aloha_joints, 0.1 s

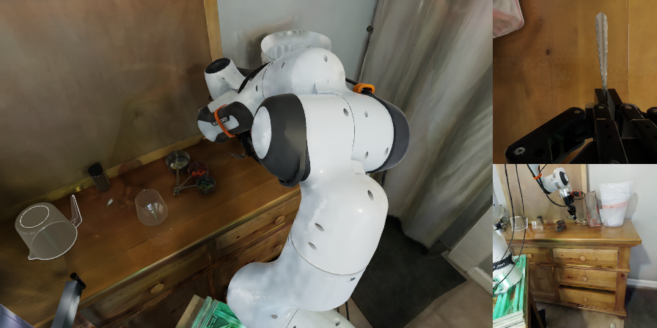R joints -14 17 52 -120 -37 128 -83, 495 308 113, 19 -17 -97, -58 -82 3, 8. Camera -198 -13 860, 62 30 -73, 42 -91 -1
[-0.237, 0.293, 0.914, -2.090, -0.642, 2.229, -1.454, 0.09]

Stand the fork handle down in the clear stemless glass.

[-0.329, 0.226, 1.040, -2.045, -0.363, 2.109, -1.711, 0.00]
